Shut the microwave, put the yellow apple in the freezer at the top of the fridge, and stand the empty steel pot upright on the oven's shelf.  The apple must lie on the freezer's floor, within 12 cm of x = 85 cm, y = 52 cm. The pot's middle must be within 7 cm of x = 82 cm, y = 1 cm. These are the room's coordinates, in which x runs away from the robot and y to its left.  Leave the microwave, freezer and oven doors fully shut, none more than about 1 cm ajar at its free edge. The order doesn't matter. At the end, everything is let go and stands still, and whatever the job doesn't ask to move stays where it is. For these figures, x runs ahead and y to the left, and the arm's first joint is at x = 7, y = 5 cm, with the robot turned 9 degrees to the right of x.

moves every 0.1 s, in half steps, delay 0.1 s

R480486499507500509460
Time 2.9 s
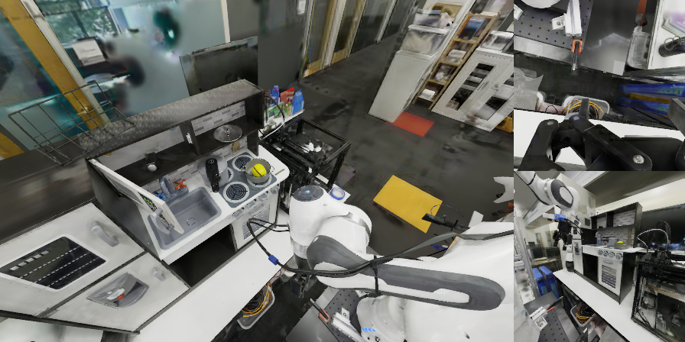C548 R536676287509594467440479423088e632580256

R459470498516500516460
R427446496528498528460
R406424491538498539460
R387406488547500546460
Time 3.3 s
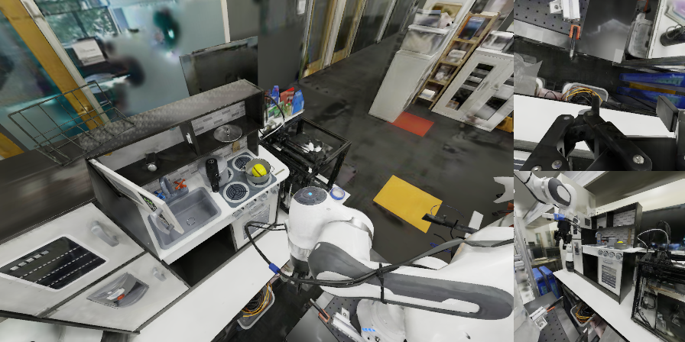C548 R529673288502597475443480420063e634581254

R381396486550500552460
R379394489552502553460
R380394495554502551460
R379394499554502551469
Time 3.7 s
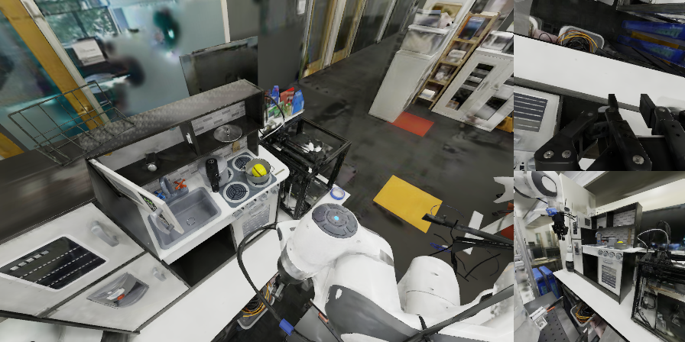C548 R509659285475597499449486415027e639584248

R373394502554502551478
R368392506552504551487
R362390509550506552500
R358390510546508552500
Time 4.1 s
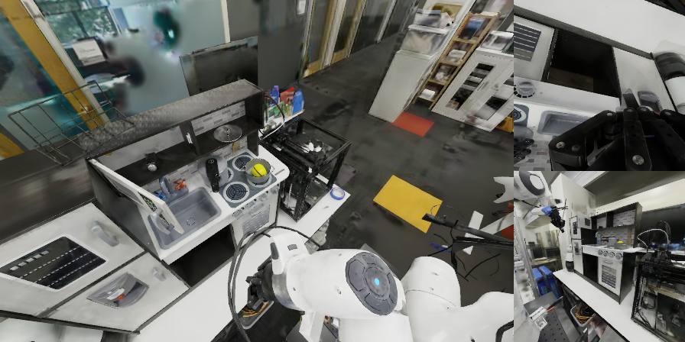C548 R489643283449583523452495412000e638586242

R354390510542510553500
R352394509537510551500
R352394509533510550500
R366406509526508543500
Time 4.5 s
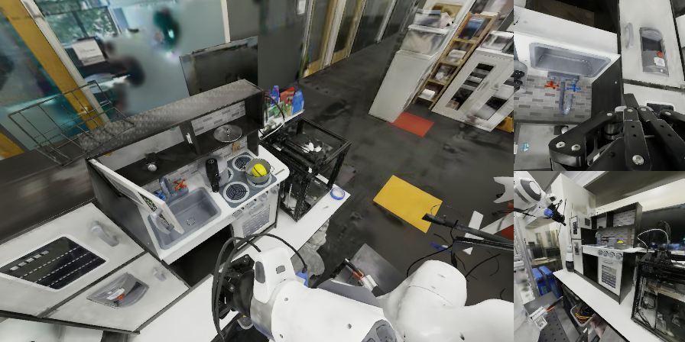C548 R469627283430558541450500414000e627588233

R382414508523508537500
R410430509518508528500
R432442505515506522500
R458458504510506515500
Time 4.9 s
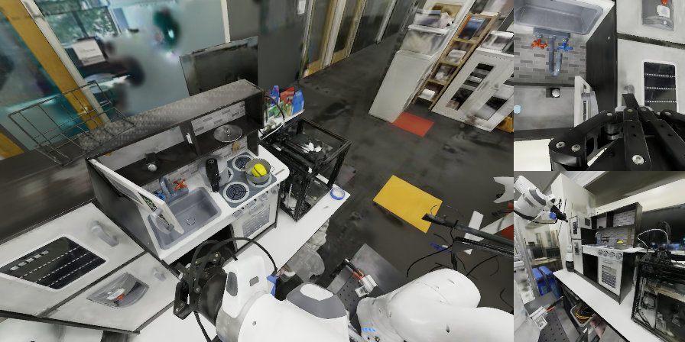C548 R452617284422540548448500415000e613591225

R476470503508504511500
R488478502505504507500
R492484503505504505500
R492486503505504503500
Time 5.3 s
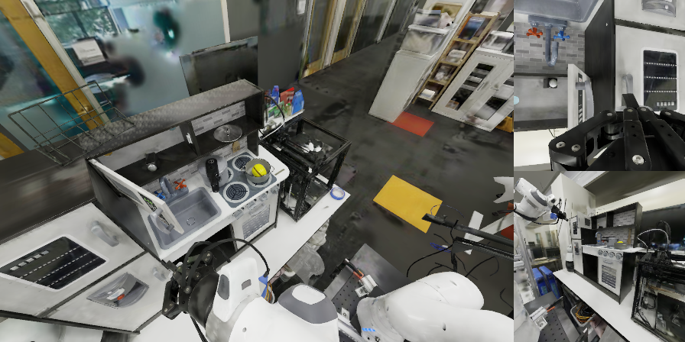C548 R449614284421536549447499415000e609592223

R493486505505502503500
R495488505
R497492505
R498496500
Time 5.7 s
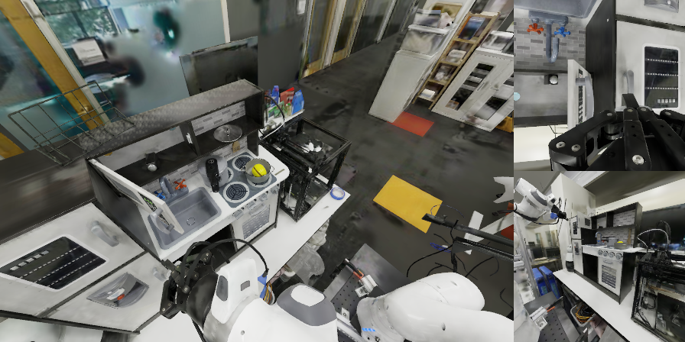C548 R449613284421535551446500416000e608593222

hold
hold
hold
hold
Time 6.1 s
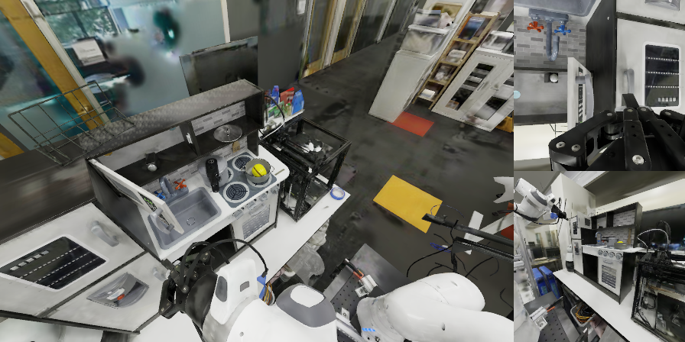C548 R448612284421534551446500416000e607594222

hold
R484500518500510500500
R467498535500518500500
R439496557500522498500
R419496570500524498500
R413494573500518498500
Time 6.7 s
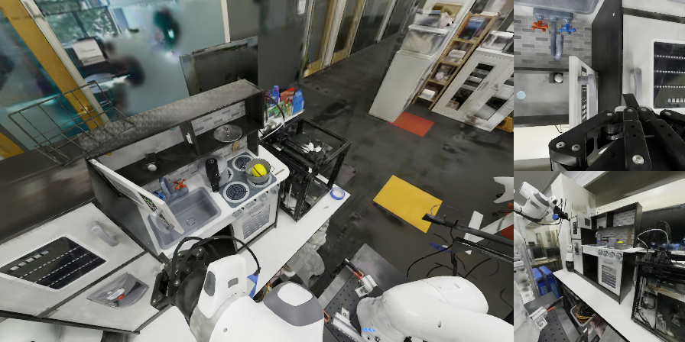C548 R443613289424534556441500420000e601595221

R415492570500514498500
R448490564500508498500
R478490558
R507490551
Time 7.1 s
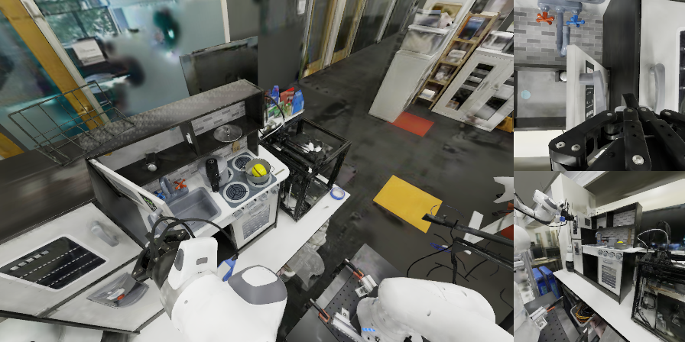C548 R433613301429533562435501424000e586597224

R521492550
R534494570
R548496594
R553502620497494496500
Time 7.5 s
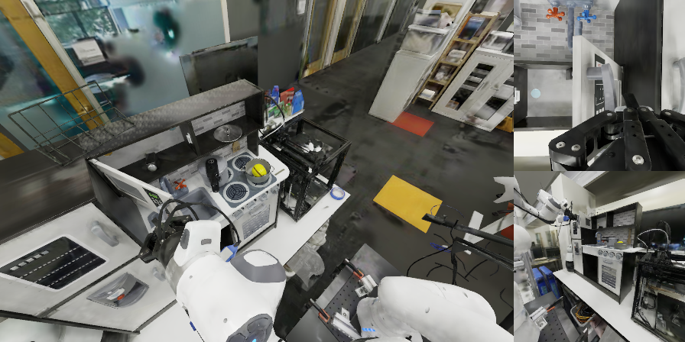C548 R435611311430532564433500426000e585596227

R553506634497494496500
R540510642495494497500
R528510645495492497500
R510510644497492496500
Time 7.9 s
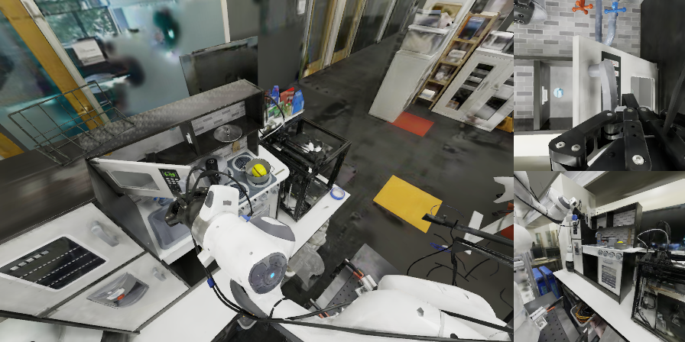C548 R442610332431532565432500427000e584590237

R491510639497490496500
R475504623497490496500
R464492606498490498500
R458484589498492498500
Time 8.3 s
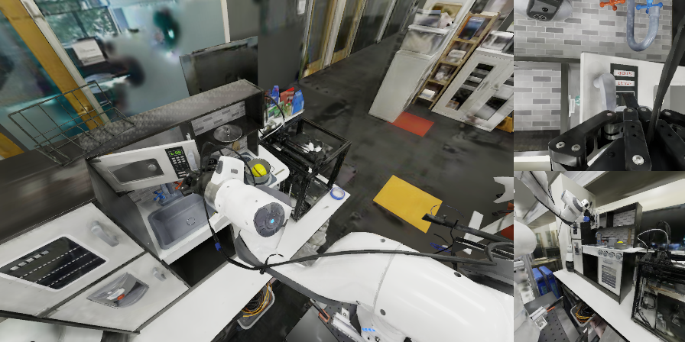C548 R443614355431533564432500427000e578586252

R454478575498492500500
R456478561500492500500
R459478552502494500500
R467478537502494498500
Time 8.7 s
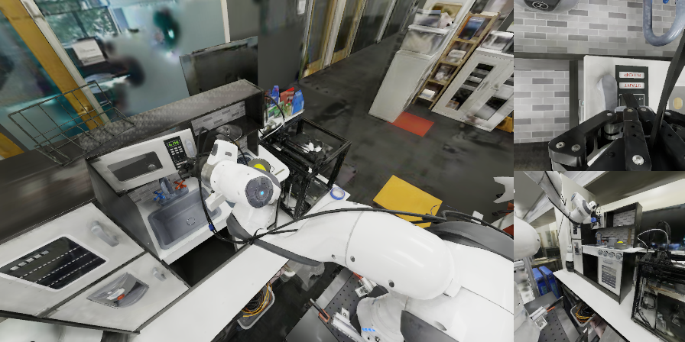C548 R437614368430534563433499426000e573587266

R473478526
R481478511
R490480499
R493480493
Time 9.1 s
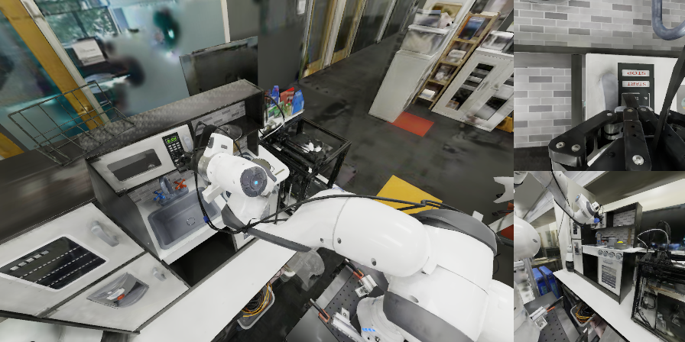C548 R434614373429533562434499425000e570588272

R497484490
R497484490
R499486492
R499486492
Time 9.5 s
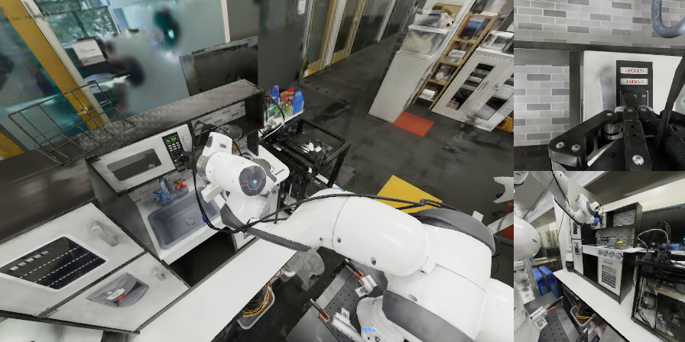C548 R433613373429534562434500425000e570588272

R501490494
R501496496
hold
R500504498
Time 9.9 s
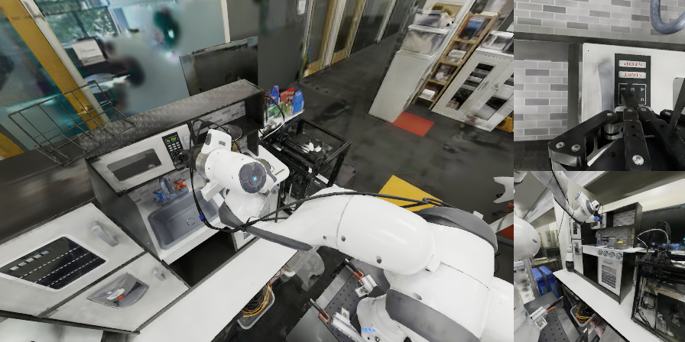C548 R433611373429534561435500424000e571587273

R500504498
R500504498
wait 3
R502504502
R502504502
hold
hold
